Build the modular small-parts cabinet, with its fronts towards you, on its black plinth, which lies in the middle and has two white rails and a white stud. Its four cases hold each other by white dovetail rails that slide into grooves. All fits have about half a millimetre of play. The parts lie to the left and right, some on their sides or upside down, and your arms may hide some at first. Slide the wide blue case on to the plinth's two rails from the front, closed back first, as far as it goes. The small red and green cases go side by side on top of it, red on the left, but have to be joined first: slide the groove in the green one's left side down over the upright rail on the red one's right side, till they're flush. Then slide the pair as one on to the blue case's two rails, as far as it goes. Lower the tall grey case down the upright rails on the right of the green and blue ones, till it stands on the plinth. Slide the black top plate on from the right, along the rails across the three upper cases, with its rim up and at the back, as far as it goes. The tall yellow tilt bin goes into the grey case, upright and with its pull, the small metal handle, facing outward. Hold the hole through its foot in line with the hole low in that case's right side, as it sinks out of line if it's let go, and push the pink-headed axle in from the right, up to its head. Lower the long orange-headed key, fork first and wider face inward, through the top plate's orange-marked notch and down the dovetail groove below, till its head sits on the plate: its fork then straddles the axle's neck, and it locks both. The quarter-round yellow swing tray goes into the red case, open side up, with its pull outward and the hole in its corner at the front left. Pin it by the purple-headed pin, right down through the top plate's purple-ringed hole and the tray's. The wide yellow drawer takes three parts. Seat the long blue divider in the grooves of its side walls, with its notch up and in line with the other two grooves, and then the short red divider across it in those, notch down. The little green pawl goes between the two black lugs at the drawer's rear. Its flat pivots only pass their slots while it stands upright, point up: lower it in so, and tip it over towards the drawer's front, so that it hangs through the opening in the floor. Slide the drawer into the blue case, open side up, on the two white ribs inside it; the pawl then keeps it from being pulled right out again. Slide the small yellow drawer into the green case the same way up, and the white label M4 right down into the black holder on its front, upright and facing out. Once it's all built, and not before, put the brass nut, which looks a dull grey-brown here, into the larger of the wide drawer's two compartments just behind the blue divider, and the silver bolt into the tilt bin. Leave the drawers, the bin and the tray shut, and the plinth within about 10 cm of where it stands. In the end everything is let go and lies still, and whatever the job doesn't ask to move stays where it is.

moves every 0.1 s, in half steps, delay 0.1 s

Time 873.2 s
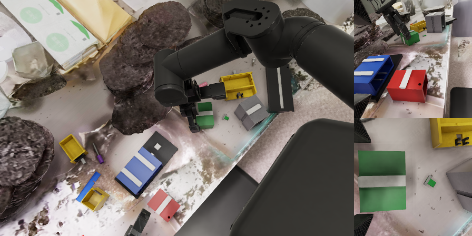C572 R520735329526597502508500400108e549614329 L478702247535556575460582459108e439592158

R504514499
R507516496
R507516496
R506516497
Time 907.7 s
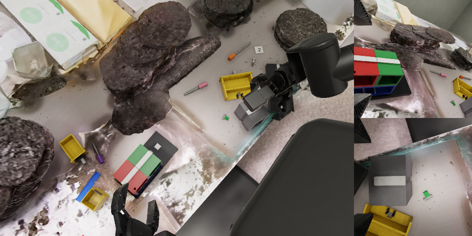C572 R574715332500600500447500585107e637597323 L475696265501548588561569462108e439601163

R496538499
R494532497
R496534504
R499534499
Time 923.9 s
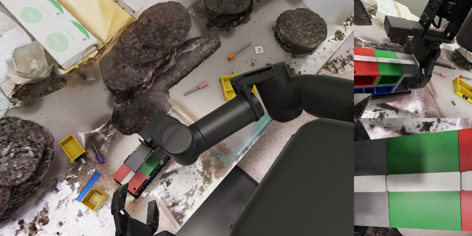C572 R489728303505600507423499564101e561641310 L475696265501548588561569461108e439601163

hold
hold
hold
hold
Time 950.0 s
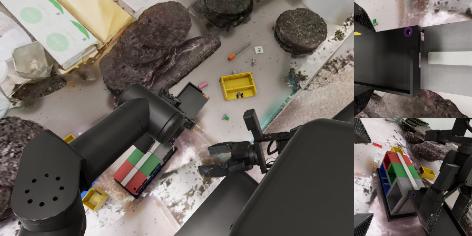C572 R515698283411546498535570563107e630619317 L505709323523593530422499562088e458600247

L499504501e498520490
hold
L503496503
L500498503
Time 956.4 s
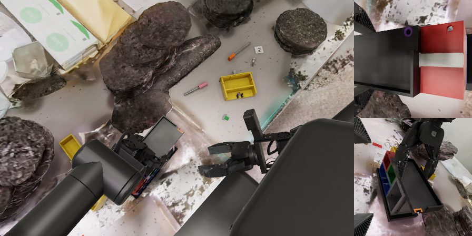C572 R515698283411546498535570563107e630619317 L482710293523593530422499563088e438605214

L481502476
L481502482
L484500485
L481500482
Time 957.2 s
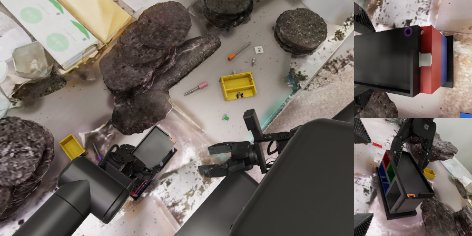C572 R515698283411546498535570563107e630619317 L476711286523593529422500563088e435603207

L493500493
L493500493
L490500490
L491500492
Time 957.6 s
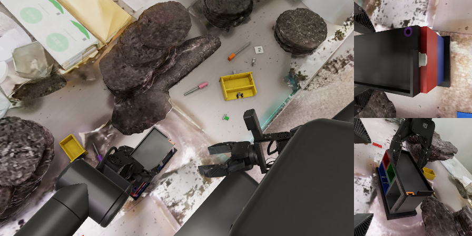C572 R515698283411546498535570563107e630619317 L475711284523593529422500563088e435603205

L496500499
hold
hold
L496500496
L493502493
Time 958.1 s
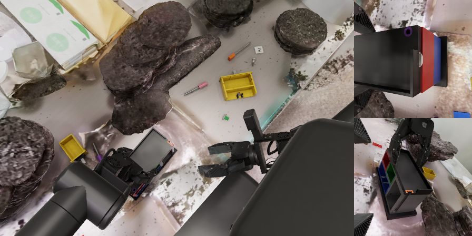C572 R515698283411546498535570563107e630619317 L475711283523593529422500563088e435602204

L494502494
L497502497
L497502497
L497502497
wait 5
L499500499500500500514
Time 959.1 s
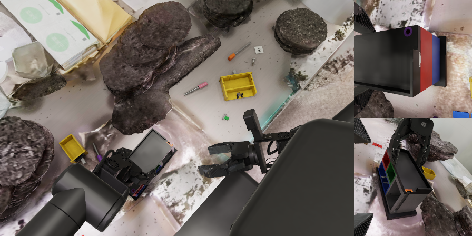C572 R515698283411546498535570563107e630619317 L474711283523593530422500563088e434602204

L499500499500500500514
L500500500500500500512
L503498503500500500505
L503498503
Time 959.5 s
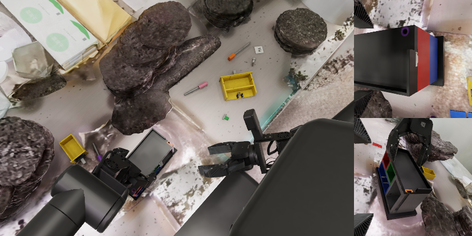C572 R515698283411546498535570563107e630619317 L473711282523593529422500562102e434602203

L504498504
L506498506
L506498506
L503490503
L500482500
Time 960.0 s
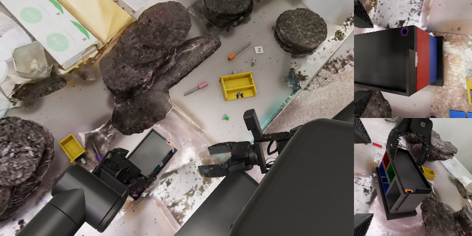C572 R515698283411546498535570563107e630619317 L473711282523593529422500562102e434601203

L494466494
L493454490
L494468497
L500486503
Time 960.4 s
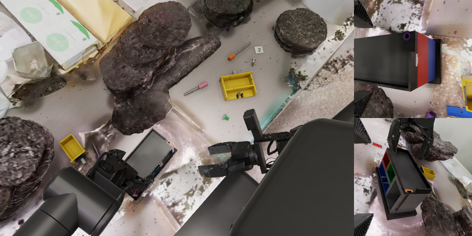C572 R515698283411546498535570563107e630619317 L471704280522593529422499562102e433599201

L506496503
L503496503
L503496503
L503498503
L503498503
L503498503
L503498503
L503498503
L503498503
L503498503
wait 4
R523518508500486500500 L500492500497486494481
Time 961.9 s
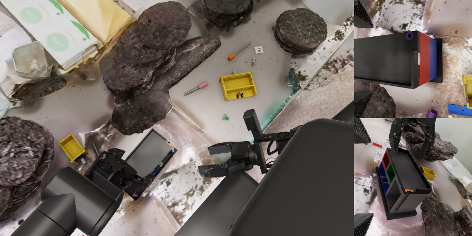C572 R515698283411546498535570563107e630618318 L472704281523593529422499562102e433598200

R546536516500472500500 L500484500494472492480
R544538526504478496500 L493488502494478494484
R541536523504478499500 L496488501494480494474
R547538518501472501500 L496486499493472493479
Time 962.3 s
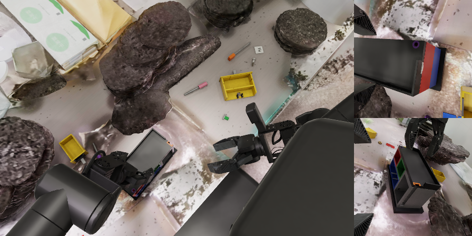C572 R523703284413545481522571567107e631613321 L473701280523593529413507548078e433599199

R544538526503480497500 L496488501496478496485
R540534525503480497500 L492488500494478494492
R548540522501472499500 L494486497491472492500
R539536526504480499500 L492490500496478496500
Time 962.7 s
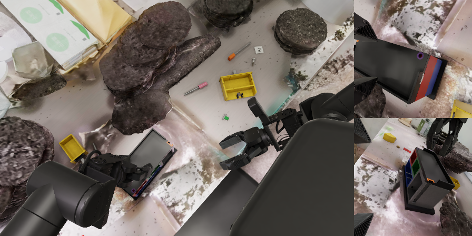C572 R533711287418545465510571570107e631611323 L473698280523593529406514531061e433600199

R514516520504492499500 L490490499494476494500
R500502506 L490488493491468492500
R499500504 L482486493491464492500
R499500504 L480490489493464490500
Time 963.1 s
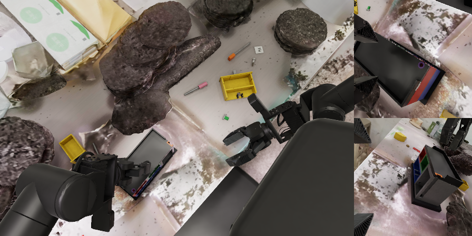C572 R535713289420547463508570571107e630610324 L472695279522593528403520510061e433600196

L474492486493464490500
L474496481490464490500
L469498478491462492500
L464502474491462492500
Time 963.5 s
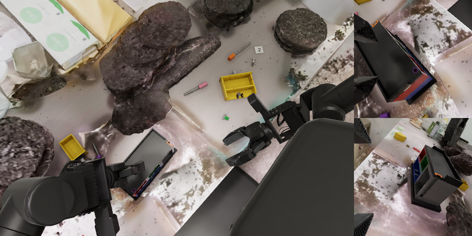C572 R534713289420547463508570571107e630610324 L467694276522593529405527482061e433600190

L464504471491464492500
L463502472493464490500
L463502472491464489500
L461504471490464490500
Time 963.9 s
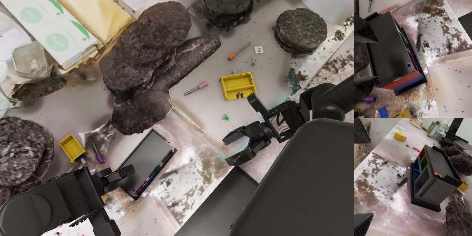C572 R534713289420547463507569572107e630610324 L461694271522593529416533457061e434600182

L463504472491464492500
L463502469491464492500
L464502471490464490500
L464502471490464490500
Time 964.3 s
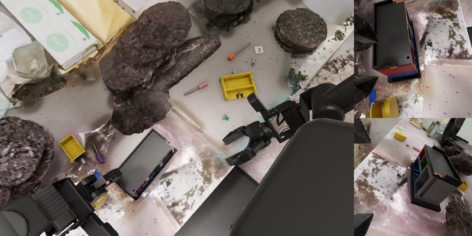C572 R534713289420547463507569572107e630610324 L454694266521594528433535435061e435599175

L464504471491464492500e511504463
L463504469491462492500e512502462
L466504469493462490500
L466502469491464492500
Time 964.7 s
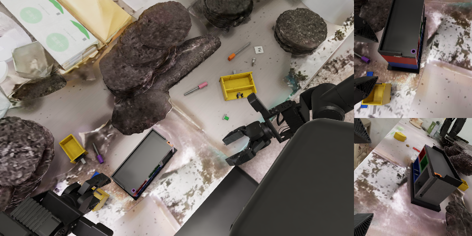C572 R534713289420547463507569572107e630610324 L447694260520594529456535417061e437599168

L467502471490466490500
L468500472493466490500
L463502469491464492500
L466502467491462492500
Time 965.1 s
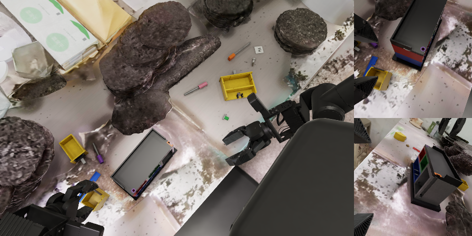C572 R534713289420547463507569572107e630610324 L440694255519594528481532407061e438597163

L470502471493464490500
L468502469491466489500
L467502471491464492500
L464502471491462492500
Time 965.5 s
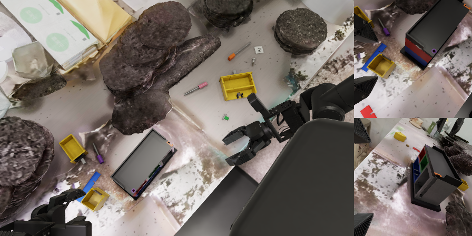C572 R534713289420547463507569572107e630610324 L433694250519594528509527404061e440596158

L474506472491464489500
L474510475491466492500
L477518478491466492500
L483522483493464490500
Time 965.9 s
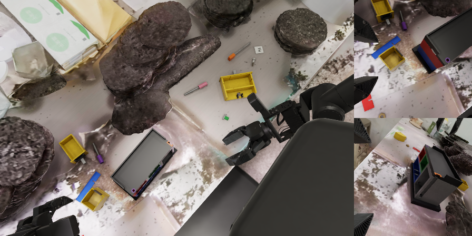C572 R534713289420547463507569572107e630610324 L428696245518594528536520409061e441595156

L490528487493464490500
L494534492491464492500
L501540496493466490500
L507544498493466490500
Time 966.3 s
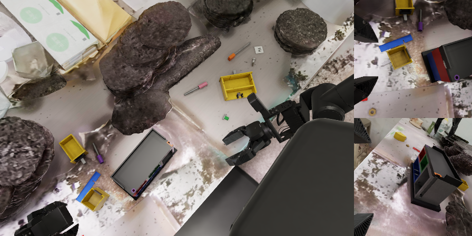C572 R534713289420547463507569572107e630610324 L426702244517594528560512421061e441597157

L503542494493468490500
L504536496494474492500
L499530496494478494500e503522508
L500516500497488497500e504518504
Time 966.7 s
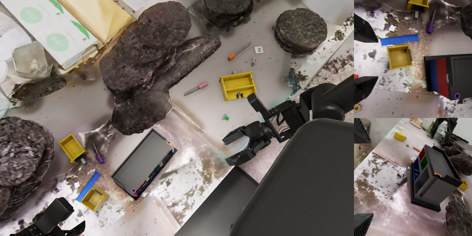C572 R534713289420547463507569572107e630610324 L426709244517595527576505435061e441600159

L501514499497490497500
L500514497496488496500
L500516500497488497500
L497516500497488497500
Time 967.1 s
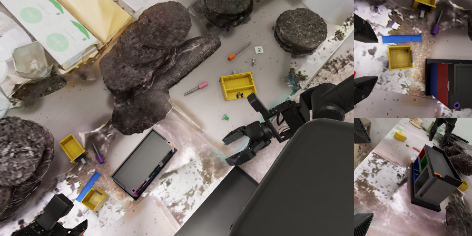C572 R534713289420547463507569572107e630610324 L426712244517595527581502441061e441603160

L500516497499488496500
L499514499499490499500
L499508496499494499500
hold
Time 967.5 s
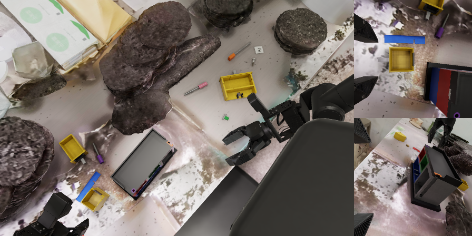C572 R534713289420547463507569572107e630610324 L427714244517595527584500446061e441604161

hold
hold
hold
L500504500500500500476
L500508500500500500476
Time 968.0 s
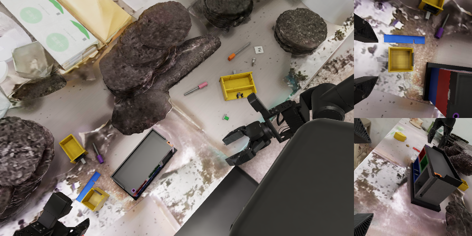C572 R534713289420547463507569572107e630610324 L426714243517595527585500447055e441604162

L503520506500500500472
L506528508499500501483
L509528506499500501491
L506522503
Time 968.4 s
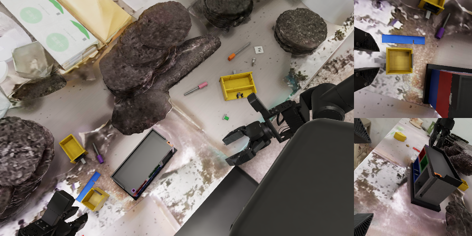C572 R534713289420547463507569572107e630610324 L427718245516595527585501447027e441606164

L504520501
L506518503
L506516503
L503516503
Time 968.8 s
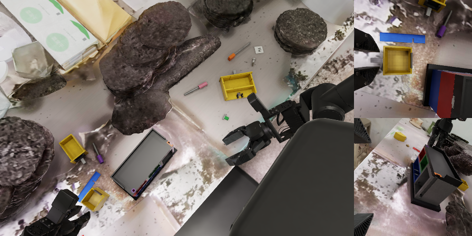C572 R534713289420547463507569572107e630610324 L427722246516595527585500447027e441608165

L503516503
L503510500499500499473
L504504499499500499473
L503502500500500500482
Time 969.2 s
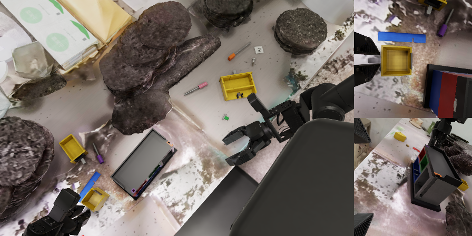C572 R534713289420547463507569572107e630610324 L428723246517595527585500447008e441609166

L503502500500500500493
L501502499500500500493
L501502499500500500493
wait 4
L503464500499496499493
L503428500497492500493
L494396509499486501493
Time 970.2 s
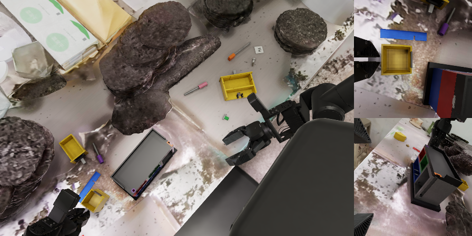C572 R534713289420547463507569572107e630610324 L428718245516595525587498451008e441606164

L496386510499482501493
L496380510499482501493
L495380511500482503493
L507386515500478503493
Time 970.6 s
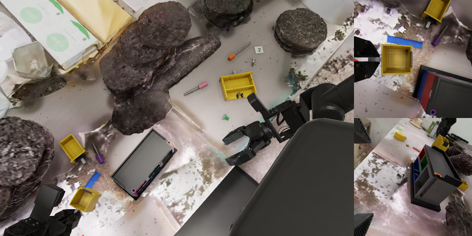C572 R534713289420547463507569572107e630610324 L429696245513596525593497464008e440598160

L522394518499476501493
L544432526499480501493
L556470532500482503493
L571490530500484500493
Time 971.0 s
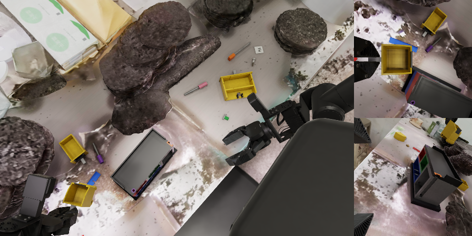C572 R534713289420547463507569572107e630610324 L437683248508597524598497481008e439596161

L540492519500492500493
L537494519500492500493
L553496520499484501493
L570498526499482499493
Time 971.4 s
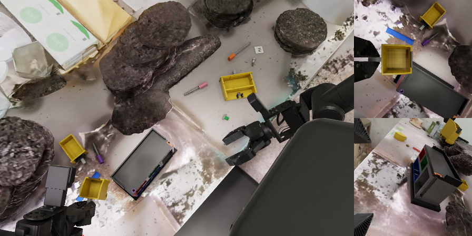C572 R534713289420547463507569572107e630610324 L448682252505597524599498490008e438602167

L538498518500490500493
L540500516500490500493
L555500517499484501493e493500521
L574502521497484497493e495504528
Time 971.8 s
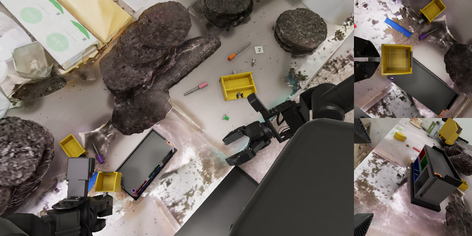C572 R534713289420547463507569572107e630610324 L458682256502597524600498501008e438606172

L541500512499492499493
L544500515500492500493
L555498520499484501493
L580500521499484499493
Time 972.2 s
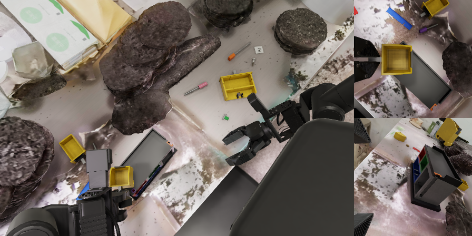C572 R534713289420547463507569572107e630610324 L468681259499597523599499512008e438608176

L547500512500492497493
L550500512500492497493
L557500519501484501493
L582500521501486499493e505522544
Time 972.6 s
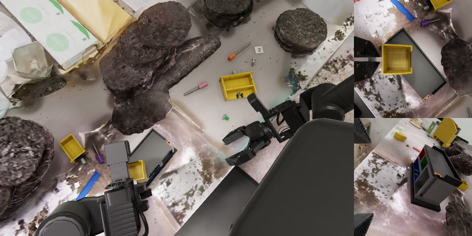C572 R534713289420547463507569572107e630610324 L479682263496597522597499522008e439613181

L551500510499492499493e496498533
L544498512500492500493
L554496522501486501493
L580498521501486499493
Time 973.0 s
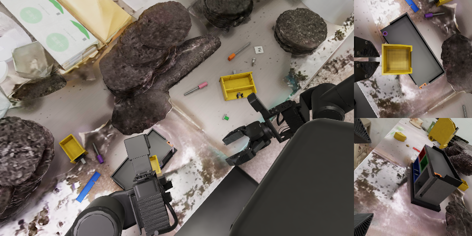C572 R534713289420547463507569572107e630610324 L490682266493597521595500532008e439616189

L550500512500492497493e498496545
L545498511500492500493e490476560
L553496520500484503493
L574496521501486501493
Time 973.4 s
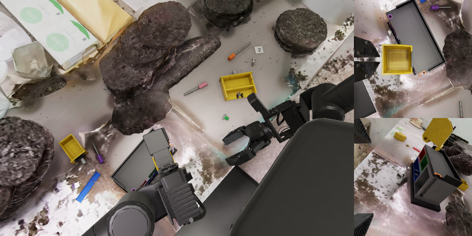C572 R534713289420547463507569572107e630610324 L502682269492598520591499542008e441616201

L541500512500494503493e497460581
L530522509500490503493e512488556
L531544514503480503493
L540550508500482500493
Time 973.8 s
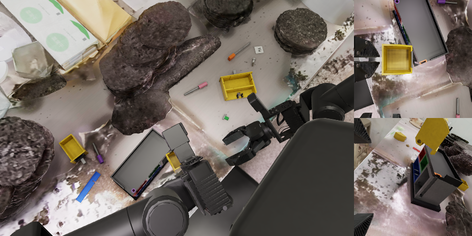C572 R534713289420547463507569572107e630610324 L510686273489597521586499552008e443614216

L524558501499484501493e526516539
L506566503501484501493e520512525
L497574500500484503493
L496546499499490501493
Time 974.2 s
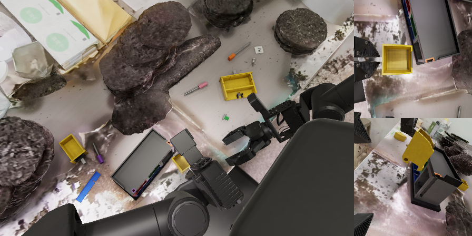C572 R534713289420547463507569572107e630610324 L512699273485597519578500562008e448619222

L501544499500492500493
L500550503503488500493e516514512
L500556497501488501493e519514515
L499542501500492503493
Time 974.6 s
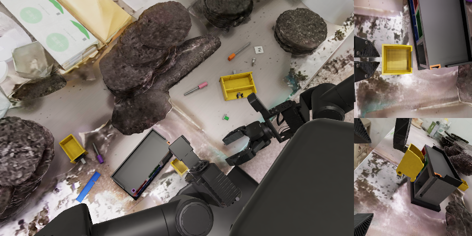C572 R534713289420547463507569572107e630610324 L513708273484597518573500568008e451623222

L499530501500494500493
L494518509
L487514510
L485512513501498501493
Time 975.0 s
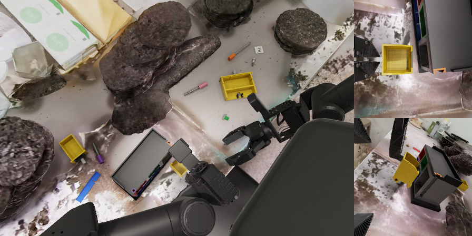C572 R534713289420547463507569572107e630610324 L512713273484597517572500570008e453625223

L486508514e500488514
L489506514e499488516
L487506513
L487508510501498501493
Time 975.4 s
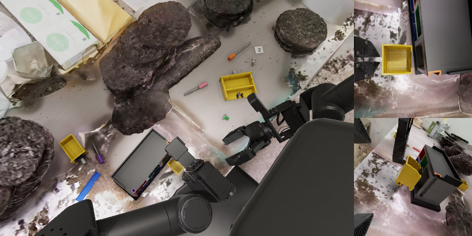C572 R534713289420547463507569572107e630610324 L510715275483597517571500570008e453624224

L490506510
L496502507
L500500506
L500498506
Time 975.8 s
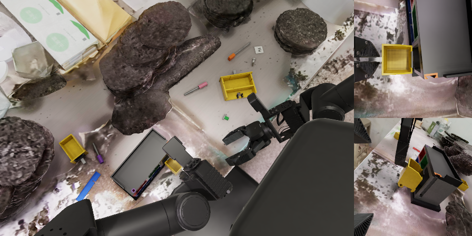C572 R534713289420547463507569572107e630610324 L509716276483597517570500571008e453624224

L500498506
L500498506
L500498506
L500498506
L499498504
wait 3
L497500500
L497500497
L494500500
L492498506
L490500507
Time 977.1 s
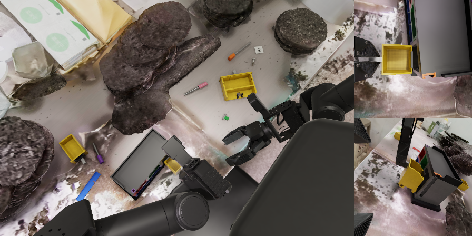C572 R534713289420547463507569572107e630610324 L508716276483597518571500571008e452623224

L489500509
L492500503
L496500501e500494508
L496500499500498503493e500494508
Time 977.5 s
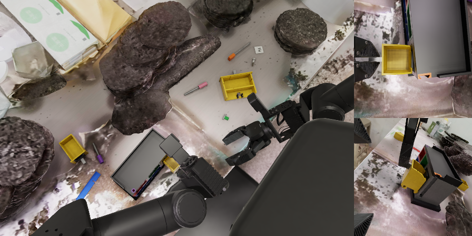C572 R534713289420547463507569572107e630610324 L506716277483597518570500571008e452622224

L493500496
L497500497500496500493
L500500500500494500493
L501500501500492500493
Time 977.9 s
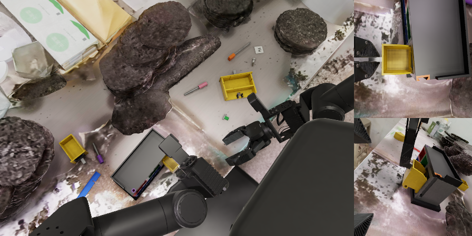C572 R534713289420547463507569572107e630610324 L506716277481597518569500573008e452622225

L501502501499492501493
L500502500499494501493
L500502500499494499493
L501502501499494499493
